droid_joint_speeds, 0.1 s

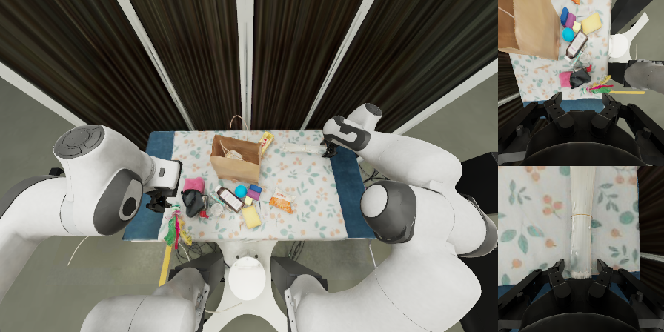R joints -22 44 10 -93 4 134 -151, 666 -377 31, 0 18 -98, 100 -3 0, 68. L joints 1 -41 1 -152 0 112 46, 333 262 313, 1 0 -100, -100 -1 -1, 85. Camera 208 -3 867, 38 3 -93, 5 -100 -1

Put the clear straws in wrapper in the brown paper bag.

[0.01, 0.05, 0.00, 0.02, 0.00, 0.04, 0.00, 0.20, 0.00, 0.00, 0.00, 0.00, 0.00, 0.00, 0.00, 0.00]
